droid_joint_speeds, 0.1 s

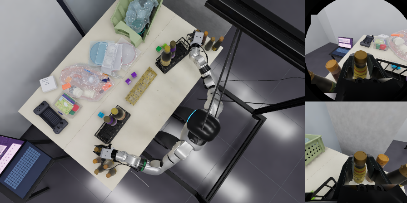R joints -33 -48 -13 25 47 23 -47, 339 -485 159, 46 -86 -20, -88 -47 0, 26. L joints -17 59 16 12 -51 26 8, 367 428 163, 89 41 -18, 42 -91 -1, 26. Camera 157 174 1410, 10 -12 -99, -78 -62 0

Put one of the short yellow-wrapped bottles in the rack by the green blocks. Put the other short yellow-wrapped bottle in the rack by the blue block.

[0.29, -0.51, -0.27, -0.73, 0.56, 0.67, 0.29, 1.00, -0.17, 0.69, 0.10, 0.29, -0.26, 0.28, -0.94, 1.00]
